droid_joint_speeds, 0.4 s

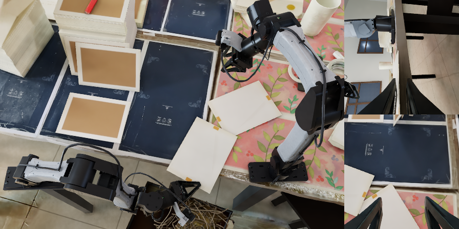R joints 17 97 92 -70 -31 -60, 320 -231 212, 8 56 -82, 99 -16 -1, 59. L joints -105 146 64 73 -36 81, -42 -131 0, 37 -92 -12, -11 8 -99, 17. Camera -256 -29 1026, 43 -2 -90, -3 -100 1

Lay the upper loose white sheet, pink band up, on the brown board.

[0.00, 0.00, 0.00, 0.00, 0.01, 0.00, 0.39, 0.00, 0.00, 0.00, 0.01, -0.01, 0.01, 0.96]
